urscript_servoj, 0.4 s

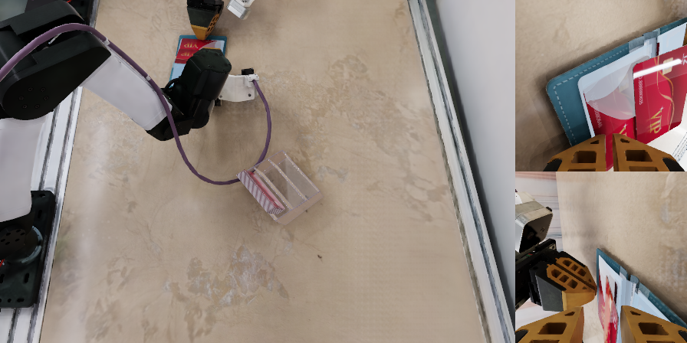R joints 36 121 51 40 -40 67, 315 62 40, 15 91 -39, -3 -39 -92, 21. L joints -8 113 64 -48 41 10, 285 155 22, -19 -63 -75, -22 -72 66, 0. Camera 382 -537 753, 2 44 -90, 100 -3 1
servoj([0.6361, 2.1188, 0.8962, 0.6911, -0.7030, 1.1620]) # right
rq_move(197) # right
servoj([-0.1382, 1.9717, 1.1110, -0.8293, 0.7132, 0.1729]) # left
rq_move(255) # left

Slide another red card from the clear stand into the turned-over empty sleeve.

servoj([0.6316, 2.1106, 0.8890, 0.6717, -0.6971, 1.1552]) # right
rq_move(175) # right
servoj([-0.1399, 2.0091, 1.0910, -0.8079, 0.6073, 0.1675]) # left
